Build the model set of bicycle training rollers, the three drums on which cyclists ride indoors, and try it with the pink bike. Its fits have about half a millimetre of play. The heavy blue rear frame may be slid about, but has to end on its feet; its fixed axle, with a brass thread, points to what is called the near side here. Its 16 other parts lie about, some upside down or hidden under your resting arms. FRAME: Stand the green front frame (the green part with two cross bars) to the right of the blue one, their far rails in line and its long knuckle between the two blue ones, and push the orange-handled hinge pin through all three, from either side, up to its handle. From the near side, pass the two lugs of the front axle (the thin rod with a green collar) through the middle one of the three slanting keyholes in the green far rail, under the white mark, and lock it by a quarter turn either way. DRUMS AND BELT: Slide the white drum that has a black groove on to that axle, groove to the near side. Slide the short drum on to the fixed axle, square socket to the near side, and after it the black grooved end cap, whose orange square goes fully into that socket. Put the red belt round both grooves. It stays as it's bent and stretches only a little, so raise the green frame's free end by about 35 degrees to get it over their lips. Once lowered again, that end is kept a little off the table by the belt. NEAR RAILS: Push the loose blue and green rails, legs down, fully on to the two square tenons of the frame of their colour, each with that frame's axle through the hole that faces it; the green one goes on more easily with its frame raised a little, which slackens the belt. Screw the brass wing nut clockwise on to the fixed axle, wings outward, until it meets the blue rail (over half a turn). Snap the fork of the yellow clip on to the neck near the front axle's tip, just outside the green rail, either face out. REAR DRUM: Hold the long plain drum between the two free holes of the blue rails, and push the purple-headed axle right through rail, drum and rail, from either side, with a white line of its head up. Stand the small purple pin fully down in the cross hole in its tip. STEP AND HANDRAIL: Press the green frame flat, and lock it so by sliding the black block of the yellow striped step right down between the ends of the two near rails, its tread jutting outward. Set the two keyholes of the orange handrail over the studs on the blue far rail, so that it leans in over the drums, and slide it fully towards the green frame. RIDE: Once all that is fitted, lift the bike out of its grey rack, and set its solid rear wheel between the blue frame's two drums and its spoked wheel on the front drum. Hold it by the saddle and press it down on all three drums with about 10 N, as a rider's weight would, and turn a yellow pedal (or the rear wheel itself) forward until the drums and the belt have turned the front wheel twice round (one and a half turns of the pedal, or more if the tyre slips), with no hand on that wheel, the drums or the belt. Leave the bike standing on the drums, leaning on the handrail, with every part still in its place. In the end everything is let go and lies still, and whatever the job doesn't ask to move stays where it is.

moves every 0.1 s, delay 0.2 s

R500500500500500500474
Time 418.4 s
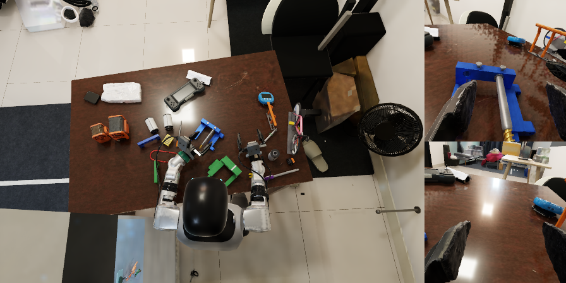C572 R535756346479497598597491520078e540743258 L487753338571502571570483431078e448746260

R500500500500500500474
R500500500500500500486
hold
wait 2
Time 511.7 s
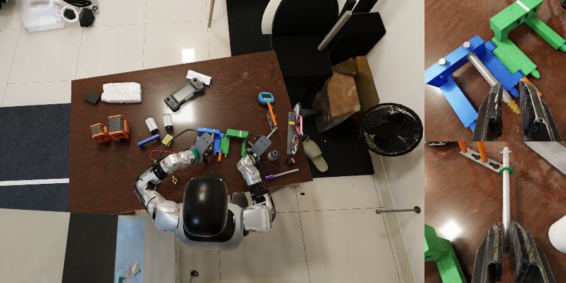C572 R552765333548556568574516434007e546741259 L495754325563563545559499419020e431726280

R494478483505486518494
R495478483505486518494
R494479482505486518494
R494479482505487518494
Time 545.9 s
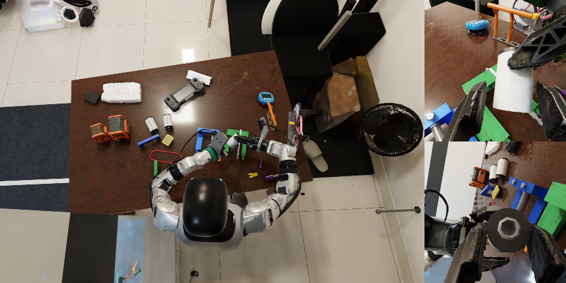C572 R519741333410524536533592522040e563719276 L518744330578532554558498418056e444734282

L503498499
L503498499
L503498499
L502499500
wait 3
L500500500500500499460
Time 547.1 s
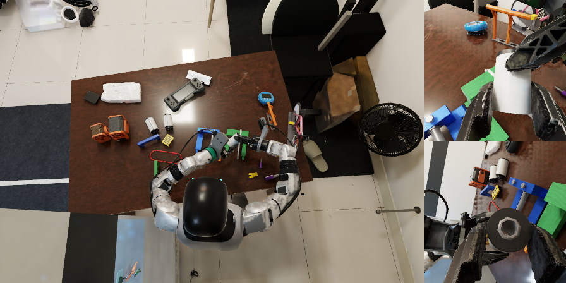C572 R519741333410524536533592522040e563719276 L518744330578531554557498418040e444734282

L500500500500500500462
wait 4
R499500500500500500515
R499500500500500500515
R500500500500500500513
hold
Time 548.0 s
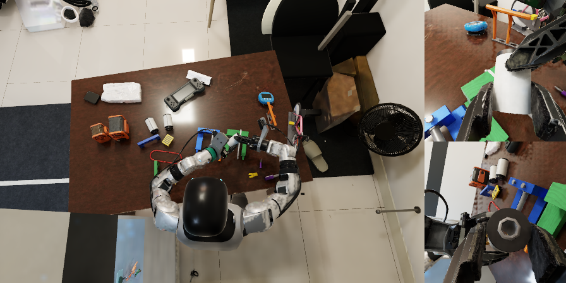C572 R519741333410524536533592522046e563719276 L518744330578531554557498418040e444734282

hold
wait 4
R506498497
R512497495
R514497493
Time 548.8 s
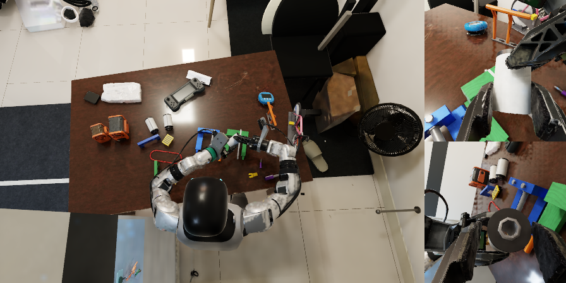C572 R519741333410524536533592522054e564719276 L518744330578531554557498418040e444734282

R509499495
R507500495
R507500496
R509500496
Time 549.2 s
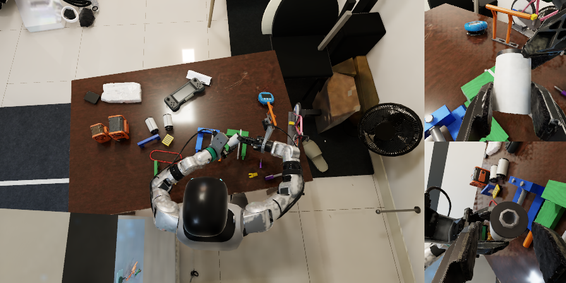C572 R523740331410524536533592523054e566718275 L518744330578531554557498418040e444734282

R509500496
R510501496
R510502495
R507503496
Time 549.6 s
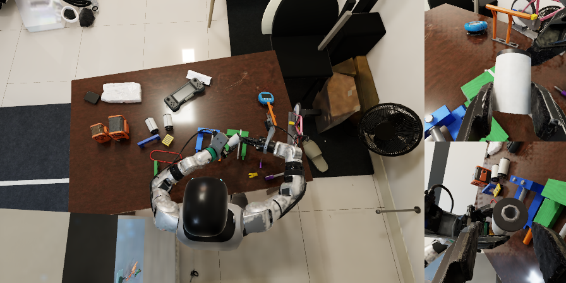C572 R525739331409523536533592523054e566717274 L518744330578531554557498418040e444734282

R504503497
R502502499
R502502499
R502503499
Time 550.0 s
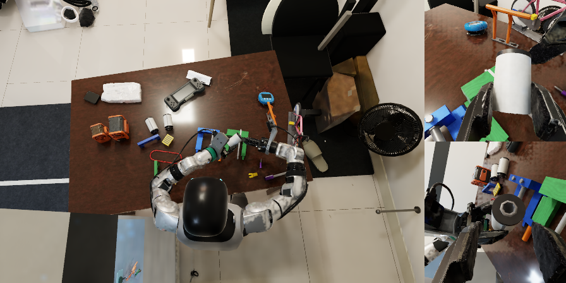C572 R527739330410524536533592523054e567716273 L518744330578531554557498418040e444734282

R502503499
R502503499
R502503499
R502502499
R502502499
R501502500
R501502500
R501502500
R501502500
R501502500
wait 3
L496496495496494499490
L492493489491488497490
L490491483488484496490
L489491482487484496490
L488493481486485497490
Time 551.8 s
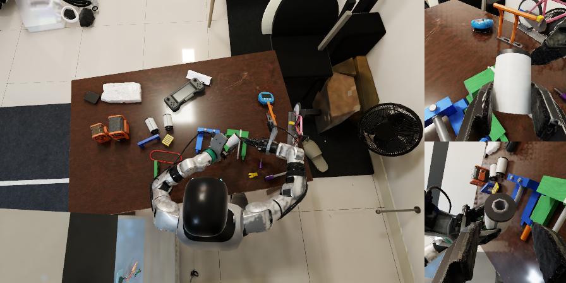C572 R527739330410524536533592522054e567716273 L516743328573533560565493424040e445736280

L488496480486485497490
L488501477485487498490
L488504475484487499490
L488512472482489500490
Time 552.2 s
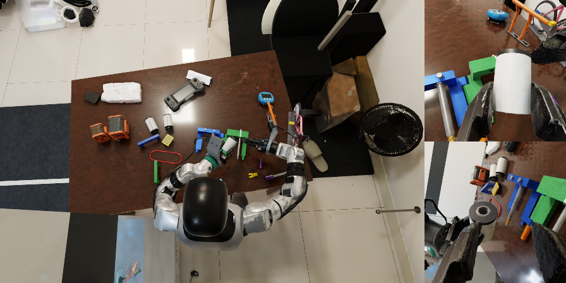C572 R527739330410524536533592522054e567716273 L512739323561540568579479442040e449740276

L489518468481492500490
L488527468482495501490
L490530469483498500490
L494526475487500501490
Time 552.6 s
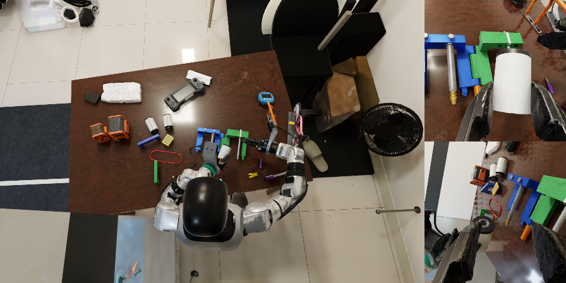C572 R527739330410524536533592522054e567716273 L506744313550555567587468462040e452744269

L491526479490498499490
L488528482491497498490
L489522486494497499490
L489515494499495498490
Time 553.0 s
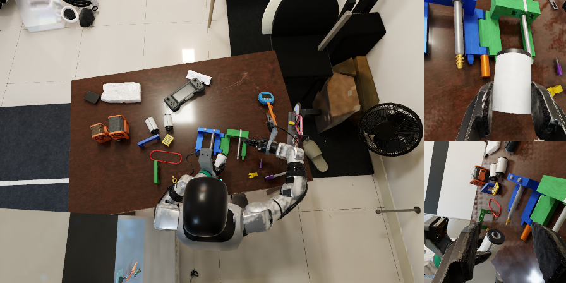C572 R527739330410524536533592522054e567716273 L501754306547565560588463471040e449746261

L489514497501494497490
L486515498501493497490
L493508499501497497490
L495507498501497498490
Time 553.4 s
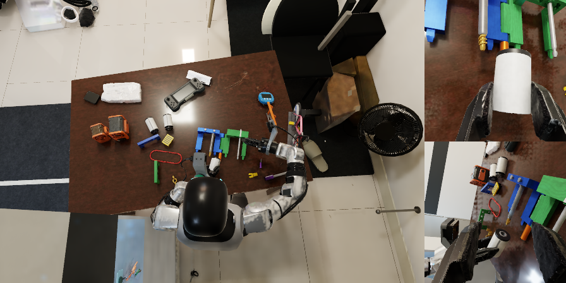C572 R527739330410524536533592522054e567716273 L496759306543564563589461478040e445746253

L496507497500497498490
L495509496499497498490
L496509497500498498490
L496509497500498499490
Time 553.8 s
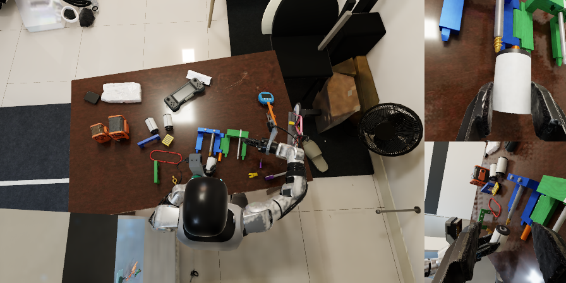C572 R527739330410524536533592522054e567716273 L493760307541561567590459483040e443745248

L496509496499498499490
L497508496499498498490
L498507495
L501505494
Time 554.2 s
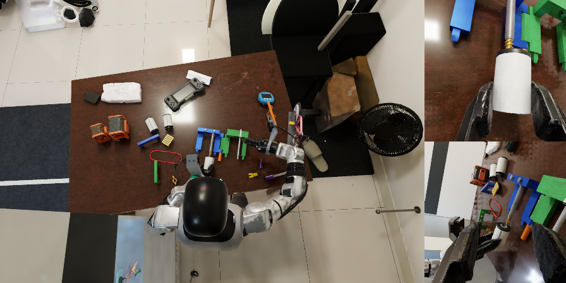C572 R527739330410524536533592522054e567716273 L490762308539560570590458486040e442745246

L503504494
L504505493
L504505493
L504504493
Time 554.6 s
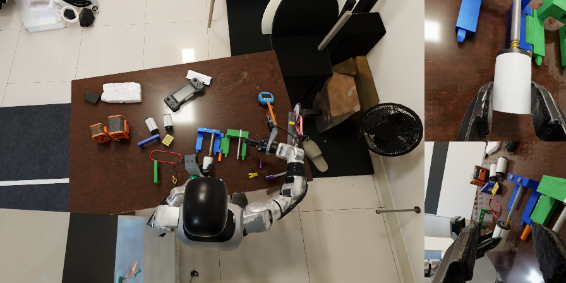C572 R527739330410524536533592522054e567716273 L489763309538559571589457487040e442745245

L504504492
L504504493
L504504493
L504504493
L504504492
L505504492
L505504492
L505504492
L505504492
L505504492
R504501501504498494496 L505504493
R508503502508496488500 L505504493
R511505504511494483500 L505504492498502500490
R511506504512493481500 L505504492498502500490
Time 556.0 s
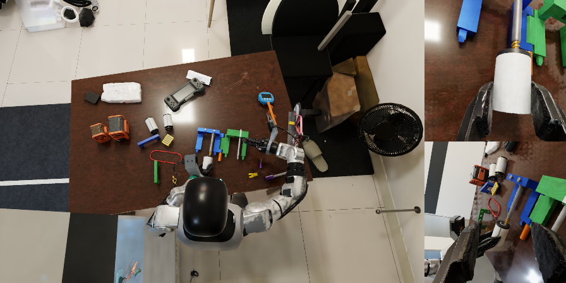C572 R528739330410526535536590524052e567716273 L489763309538559571590457488040e442744245

R512506504511493481500 L505504492
R512506503511493481500 L505504492498502499490
R512506503511492481500 L505504492498502499490
R512506502511491481500 L505504492497502499490
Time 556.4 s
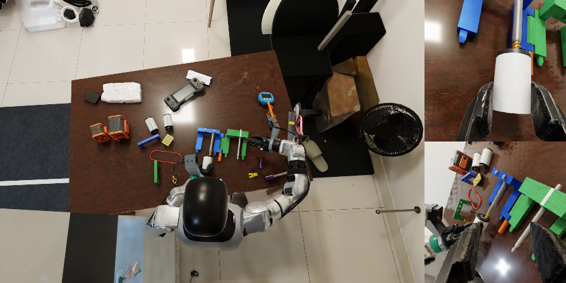C572 R532741331414540533551577538051e568712274 L489763309537559572590458488040e442744245

R513506501510490482500 L505504492497502499490
R513506500510489482500 L505504492497502499490
R513506500509488482500 L506503492498503499490
R514506500509487482500 L506504492498503499490
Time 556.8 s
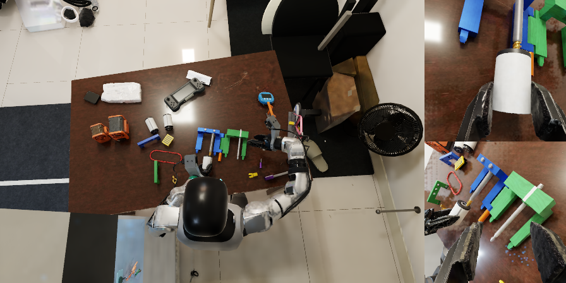C572 R536744331421553529560561552051e569709275 L489763309537559572590458488040e442744245

R514507499508487482500 L506504492498502499490
R516508498507487482500 L505504492497502499490
R515508497506486482500 L505504492497502499490
R515507497506485483500 L505504492497502499490
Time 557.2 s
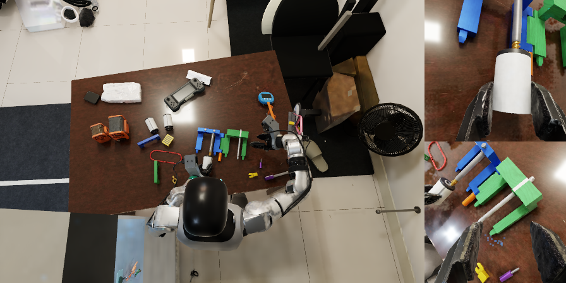C572 R539746330428566523561544566051e569707276 L489763309538559572590458488040e442744245

R516507497505486483500 L506504492498502499490
R516507497505486483500 L505504492498502499490
R516507496505486482500 L505504492498503499490
R517507496505485482500 L506504492497503499490
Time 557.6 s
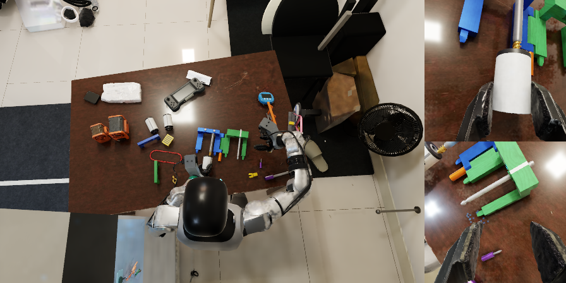C572 R544749329440578515554527580051e569705277 L489763309537559572590458488040e442744245

R516506496505484483500 L506504492497502499490
R517506496505484483500 L505504492497502500490
R518506495504485483500 L505504492497502500490
R518505495504485483500 L506504492498502499490
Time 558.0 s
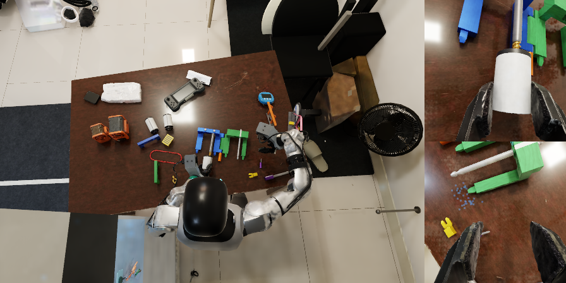C572 R549752326453588509542513590051e569704277 L488763309537559572590458488040e442744245

R519505495504485483500 L506503492498503499490
R520505495504484483500 L506503492498503499490
R520505494504484483500e503489497 L506504492498502499490
R521505494504484483500e503488496 L506503492498502499490
